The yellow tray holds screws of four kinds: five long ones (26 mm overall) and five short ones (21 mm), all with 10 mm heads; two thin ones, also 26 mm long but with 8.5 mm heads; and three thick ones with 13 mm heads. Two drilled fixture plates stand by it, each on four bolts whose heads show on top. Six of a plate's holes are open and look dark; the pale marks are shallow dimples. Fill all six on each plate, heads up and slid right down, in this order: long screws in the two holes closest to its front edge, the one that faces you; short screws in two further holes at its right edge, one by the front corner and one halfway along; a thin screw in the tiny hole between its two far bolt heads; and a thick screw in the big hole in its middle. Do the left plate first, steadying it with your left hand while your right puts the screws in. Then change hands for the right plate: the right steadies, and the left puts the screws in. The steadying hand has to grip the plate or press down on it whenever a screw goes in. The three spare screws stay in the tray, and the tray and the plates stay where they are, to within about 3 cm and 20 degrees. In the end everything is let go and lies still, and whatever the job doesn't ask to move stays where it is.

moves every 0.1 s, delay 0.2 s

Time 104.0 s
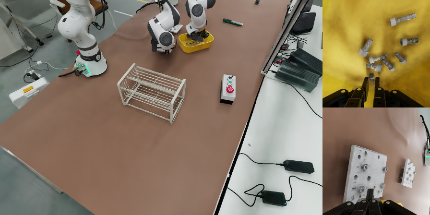C554 R509702530504565576505424565000e433563480 L574714567526584548412500548014e525606639

R500505500 L500504499
R501503500 L500503499
R501503500 L500504499
R500503500 L500505499
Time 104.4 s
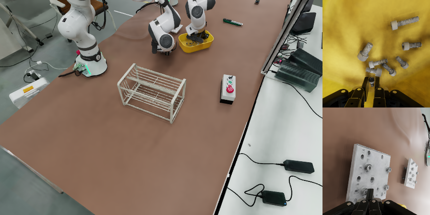C554 R509705530505565576505424564000e436565480 L574716567526584548412500548014e525607639

R500503500 L500505499
R500502500 L500505499
L500505499
L500505499
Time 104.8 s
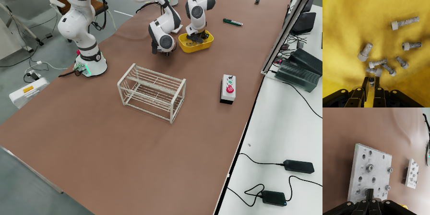C554 R509706530505565576505424564000e436565480 L574716567526584548412500547014e525608638

L500505499
L500505499
L500505499
L500505499
L500505499
L500505499
L500505499
L500505499
L500505499
L500505499
L500505499
L499502497
L498499495
L498500496500500500486
L500500500501500500486
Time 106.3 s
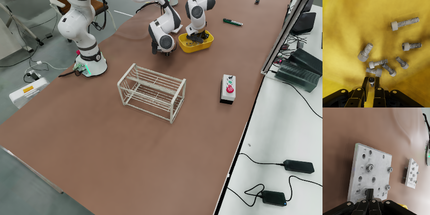C554 R509706530505564576504424564000e436565480 L573716566526584548412500548014e525608638

L501501501501500500490
L501501500500500500492
L500493499500500501492
L498486499500500501492
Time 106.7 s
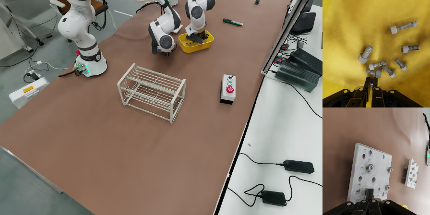C554 R509706530505564576504424564000e436565480 L573716566526584548412500547009e525608638

L485470495498502507492
L473461492495505513492
L457461488490508523492
L448470486486511530492
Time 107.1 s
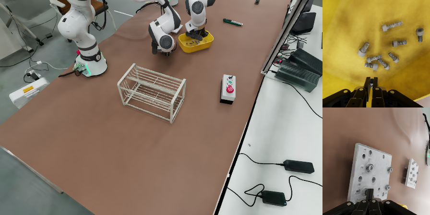C554 R509706530505564576504424564000e436565480 L567705563519588544414493551009e527601642

L442483483482513533492
L441488483480514532492
L439493482477514532492
L440495482476513531492
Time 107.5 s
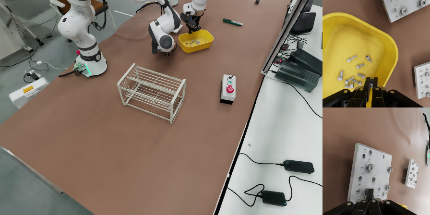C554 R509706530505564576504424564000e436565480 L542694555482596520435473571009e531585650

L441500481474512529492
L440503481473512528492
L443508482474510524492
L450512482476508521492
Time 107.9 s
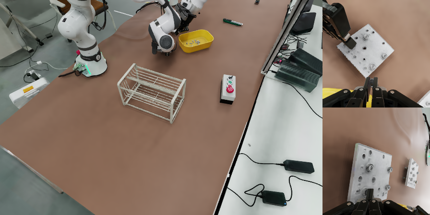C554 R509706530505564576504424564000e436565480 L516693547443582493462481591008e538581655

L464516486483504514492
L474518490490502509492
L489512495495501503492
L496507496
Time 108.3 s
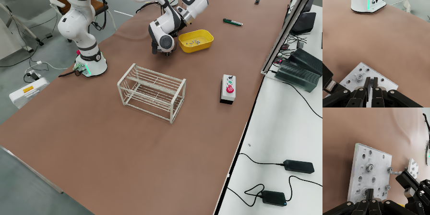C554 R509706530505564576504424564000e436565480 L499699542426564480472498596008e544586653

L501502498
hold
hold
hold
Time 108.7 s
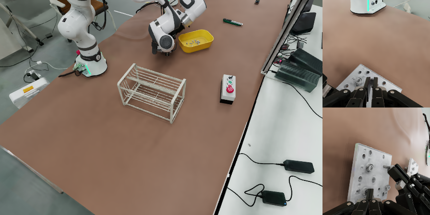C554 R509706530505564576504424564000e436565480 L498701541425563479472499596008e545589652

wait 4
R499502499 L497502504
R499503499 L493503507
R498504499 L490504510
R497505498 L489503511
R497506498 L492503509
R496507498 L495504507
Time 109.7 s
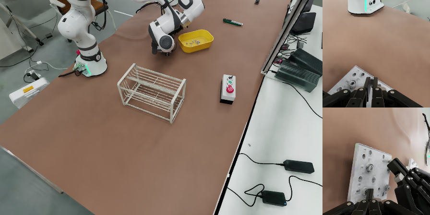C554 R509706530505564577504423564000e436566480 L494703544425563479473499596008e545588652

R496507498 L499503504
R496507498 L499504504
R496507498 L502503502
R496507498 L504503501
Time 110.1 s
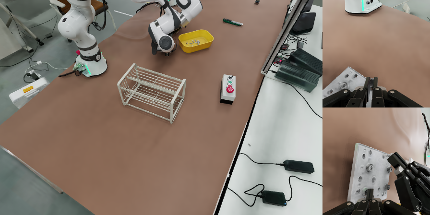C554 R509706530505564577504423564000e436566480 L493704546425562479473499596008e544587652

R496507498 L502504501
R496507498 L498504502
R496507498 L499502500
R496507498 L503500498
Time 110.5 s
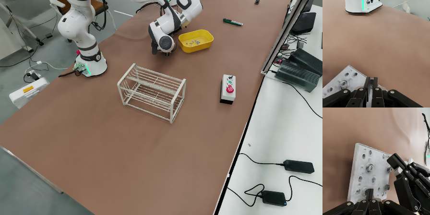C554 R509706530505564577504423564000e436566480 L493705546425562479472499596008e545587652

R496507498 L500500500
R496507498 L497501501
R496507498 L499502500
R496507497 L503501498
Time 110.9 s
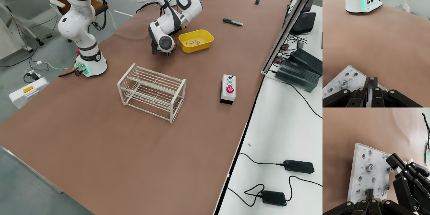C554 R509706530505564577504423563000e436566480 L493705546425562479473500596008e545588652

R496507497 L501501499
R496507498 L497501500
R496507498 L498501501
R496507497 L501502500
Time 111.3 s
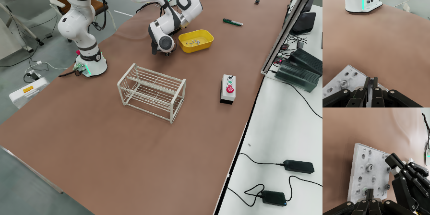C554 R509706530505564577504423563000e436566480 L493705545425562479473499596008e545588652

R497507497 L502501500
R496507497
R496507497
R496507497
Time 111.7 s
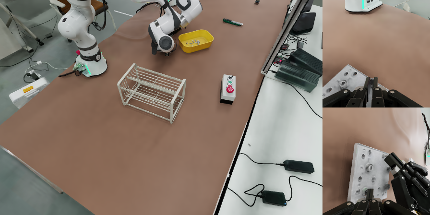C554 R509706530505564577504423563000e436566480 L493706545425563479472499596008e545588652

R496507497
R496507497
R496507497
R496507497
R496507497
R496507497
R496507497
R496507497
R496507497
R496507498 L500501500
R496507498 L500502500
R496507498 L500503500500501500514
R496507498 L500503499500501500506
R496507498 L500501499500500500505
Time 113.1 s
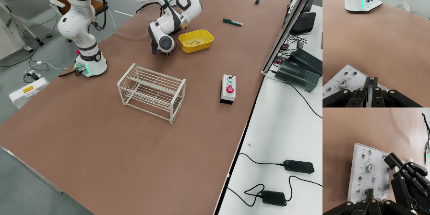C554 R509706530505564577504423563000e436566480 L493706546425563479473499596009e545589652

R496507498
R496507498 L504495501501499500500
R496507498 L508489502
R496507498 L521483505512492501500
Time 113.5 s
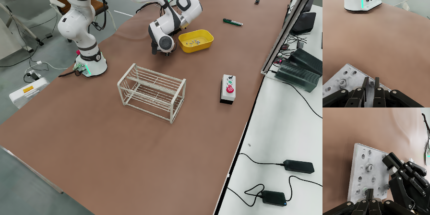C554 R509706530505564577504423563000e436566480 L493706545425563479472499596014e545588652

R496507498 L530481507523486501500
R498504499 L534483507529482500500
R500501500 L532487506532478500500
L531493506532476499500
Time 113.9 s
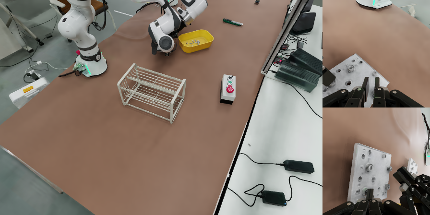C554 R509706530505564577504423563000e436566480 L505699547427567483454471584014e544584655

L532493506532475499500
L531493505532474498500
L530494505532474498500
L530496504531473496500
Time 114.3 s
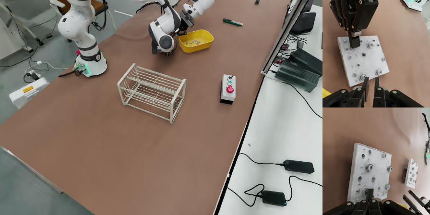C554 R509706530505564577504423564000e436566480 L519696550433574491429441538014e542582656

L531497504531473496500
L530498504530472495500
L530499504529472494500
L530500504528471492506
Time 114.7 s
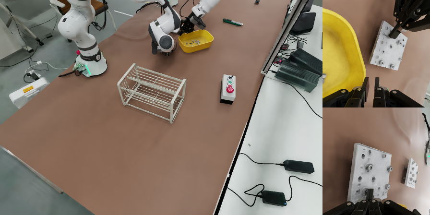C554 R509706530505564577504423564000e436566480 L532695553439580500423441475014e541584654

L529500504528470492506
L530503503528469492500
L531506504527469491500
L530510503524472490500
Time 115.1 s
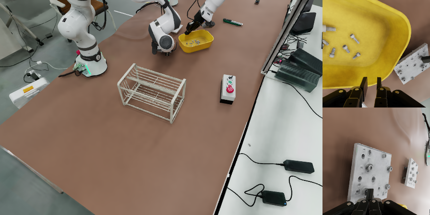C554 R509706530505564577504423564000e436566480 L545696555447584509443472423020e541588651

L527512503522474490500
L520517501515482493493
L515521500508490496493
L507515500503496498500
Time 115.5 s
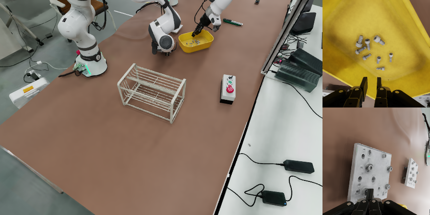C554 R509706530505564577504423564000e436566480 L557702557454587517475506403017e542596647

L502507498
L499499498
hold
hold
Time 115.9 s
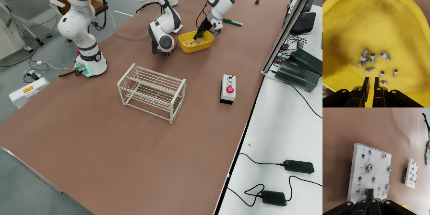C554 R509706530505564577504423564000e436566480 L559707558454587518479509403013e543600645

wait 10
L510504499498500501500
R500501500 L520507498496500501500
L529510496495499502500
L529510495495499502500
L521509495496500501500
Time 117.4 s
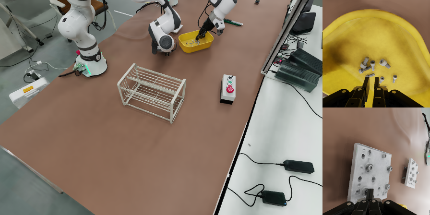C554 R509706530505564577504423564000e436566480 L566709557453587514479504402013e546602645

L514509496
L505509497
L501510498
L500509500
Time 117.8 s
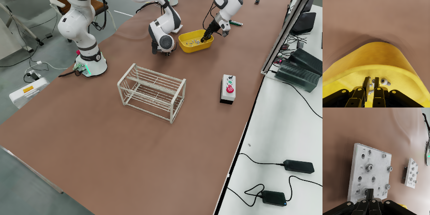C554 R509706531505564576504423564000e436566480 L573713556453588511479501402013e550607645

L501507498
L499504499
L497502500
L493500501
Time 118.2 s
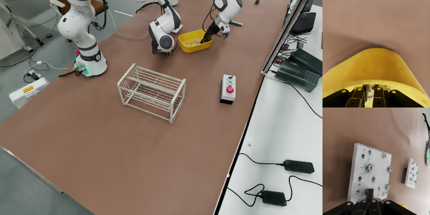C554 R509706531505564576504423564000e436566480 L573716556453587511479501402013e550608645

L491500502
L489500502
L490501502
L492501501
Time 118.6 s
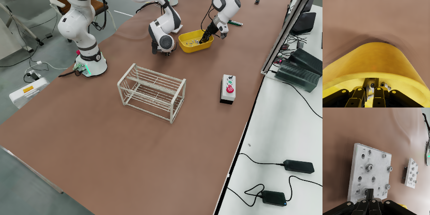C554 R509706531505564576504423564000e436566480 L570715556453587511479501402013e549606645

L494501501
L497502500
L499504500
L500503500
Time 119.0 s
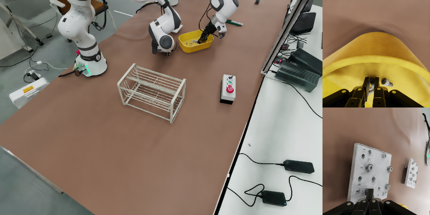C554 R509706531505564576504423564000e436566480 L567715557453588511479501402013e548604645

L499503500
L499503500
L499503500
L499503500
L499503500
L499503500
L499503500
L499503500
L500503500
L499503500
L499503500
L500503500
L500501500
L500499500
L500500500499500500487
L499500500499500500487
L499500500500500500491
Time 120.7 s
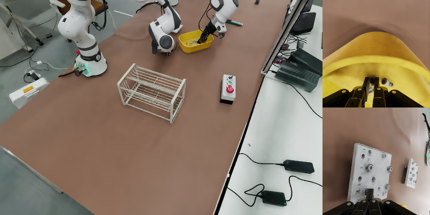C554 R509706531505564576504423564000e436566480 L567715557453587510479500402009e548604645

L500500500500500500492
L499493499500500500492
L498486499499501501492
L485473496491507506492
L474466494483513510492
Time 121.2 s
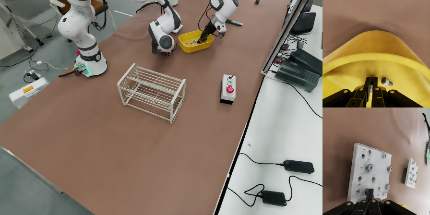C554 R509706531505564576504423564000e436566480 L567713556452587510479499402008e548601646

L464470492474518513492
L461477491468521514492
L459485490465520512492
L462486490464519509492
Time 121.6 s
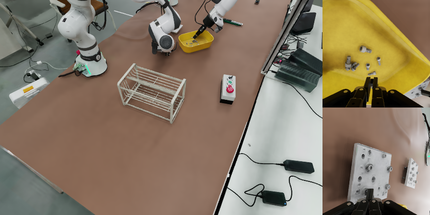C554 R509706531505564576504423564000e436566480 L552701552438578495457460419008e548592652

L460487489463518503492
L460489489463517499492
L461492490463515494492
L462492490464514491492
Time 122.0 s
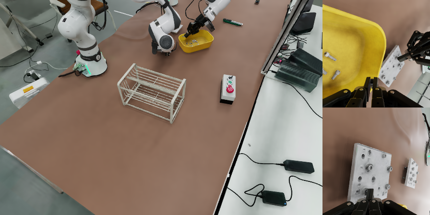C554 R509706531505564576504423564000e436566480 L535696547429565475443425467008e549584657

L465494490465512486492
L465496491466511483492
L467499491469510481492
L468499491471509479492
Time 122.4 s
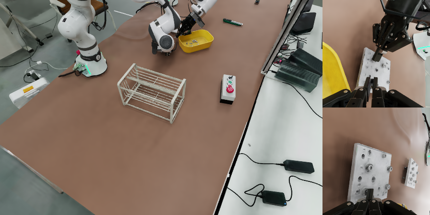C554 R509706531505564576504423564000e436566480 L520694542434561456427435520008e546578660

L471500490474507479492
L475501492478505481492
L485502495486503488492
L488504494488503490492
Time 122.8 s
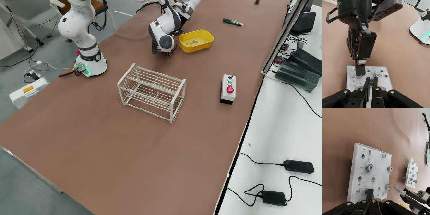C554 R509706531505564576504423564000e436566480 L507694539446560441417473549008e543577660

L486505492486504487492
L482510493489502488492
L483512494493501491492
L496509494496500496492
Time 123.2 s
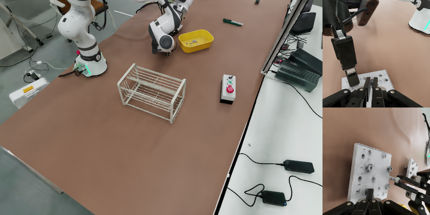C554 R509706531505564576504423564000e436566480 L500697537452558434417496556008e542579658

L502507496
L502502498e491498499
L500499498e490496500
L499497499
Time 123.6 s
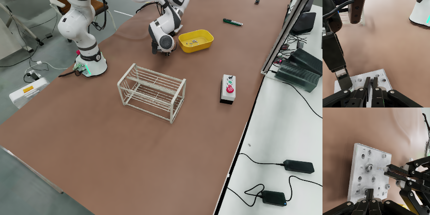C554 R509706531505564576504423564000e436566480 L499701536454557432417500556008e539581655

L501497499
L503498499
hold
hold
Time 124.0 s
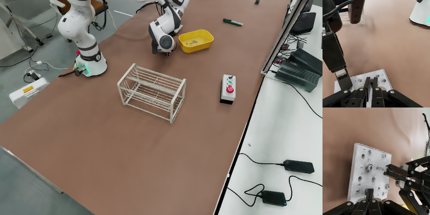C554 R509706531505564576504423564000e436566480 L499701536455557432417500556008e537581655

hold
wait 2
R499502499 L494501499
R498503499 L489503499
R498504499 L483505498
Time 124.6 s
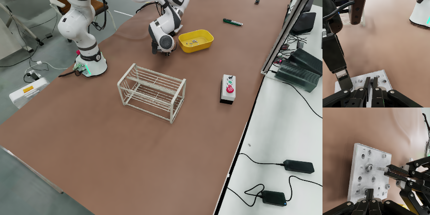C554 R509706531505564576504423564000e436566480 L498700536454557432417500556008e536581654

R497505498 L484506496e480501494
R496506498 L488505496e478500495
R496507498 L490503498
R496507498 L497503500
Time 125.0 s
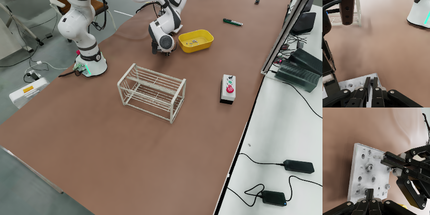C554 R509706531505564577504423564000e436566480 L491702535454557432417500556008e532581653

R496507498 L502505501
R496507498 L502505501e489499499
R496507498 L502503500e486497500
R496507498 L500501500
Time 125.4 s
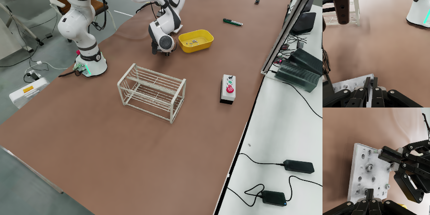C554 R509706530505564577504423564000e436566480 L490703535454557432417501556008e529581652

R496507498 L495501501
R496507498 L500502499
R496507498 L503502498
R496507498 L502502498e489500499
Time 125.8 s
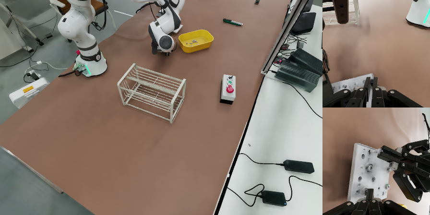C554 R509706530505564577504423564000e436566480 L490703536454557432417500556008e525580653

R496507498 L497502499e486499499
R496507498 L496503500
R496507498 L502503500
R496507498 L505503499
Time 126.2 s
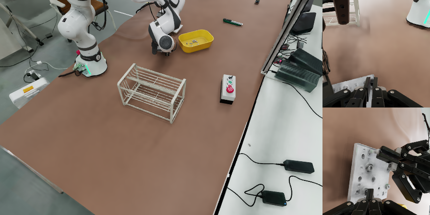C554 R509706530505564577504423564000e436566480 L489703535454557432417501556008e523580652

R496507498 L498504500
R496507498 L496504501e490501499
R496507498 L500505501e490501499
R496507498 L502505501
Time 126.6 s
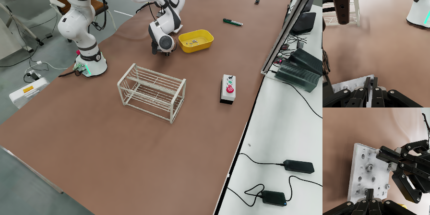C554 R509706530505564577504423564000e436566480 L490703535454557431417501556008e522580652

R496507498 L501505502
R496507498 L501505502
R496507498 L501505502
R496507498 L501505502
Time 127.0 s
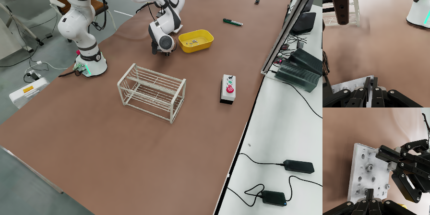C554 R509706530505564577504423564000e436566480 L490704534454557431417501556008e520580653

R496507498 L501505502
R496507498 L501504502
R496507498 L501504502
R496507498 L501504502
R496507498 L501504502
R496507498 L501504502
R496507498 L501504502
R496507498 L501504502
R496507498 L501500502
R496507498 L501496502
R496507498 L500498503
R496507498 L498500503
R496507498 L500500501
R496507498 L503500501
R496507498 L500501501e492499501
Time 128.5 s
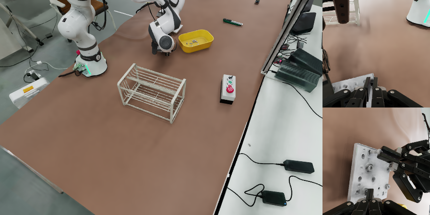C554 R509706530505564577504423564000e436566480 L490703535455557432417500556008e519579653

R496507498 L496501501e489499501
R496507498 L497501500
R496507498 L502501499
R496507498 L503502499
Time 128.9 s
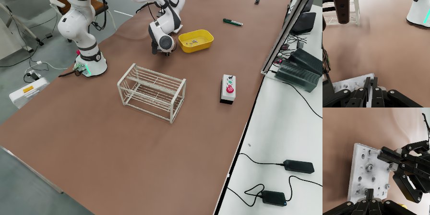C554 R509706530505564577504423564000e436566480 L489703536454557432417501556008e518579653

R496507498 L496502500
R496507498 L496502499
R496507498 L502502498
R496507498 L502502498
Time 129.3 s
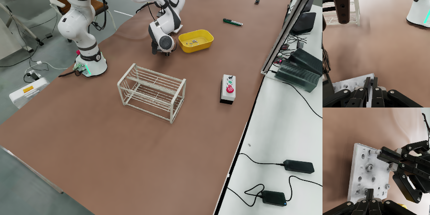C554 R509706530505564577504423564000e436566480 L490703535454557432417500556008e518579653

R496507498 L496502499e492501499
R496507498 L498499498e491500500
R496507498 L502498497
R496507498 L500497497
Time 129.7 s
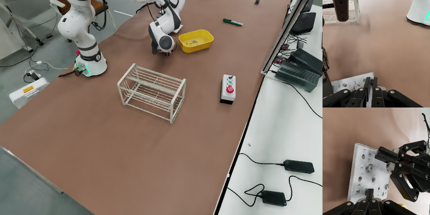C554 R509706531505564577504423564000e436566480 L490705535455558432417501556008e517580653

R496507498 L496497498
R496507498 L497498499
R496507498 L500499499
R496507498 L500498499
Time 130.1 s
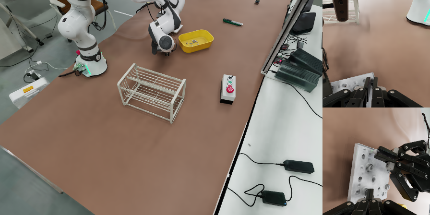C554 R509706531505564577504423564000e436566480 L490705535455558432417500556008e516580653

R496507498 L500498498
R496507498 L499497498
R496507498 L499497498
R496507498 L499497498
R496507498 L499497498
R496507498 L499498499
R496507498
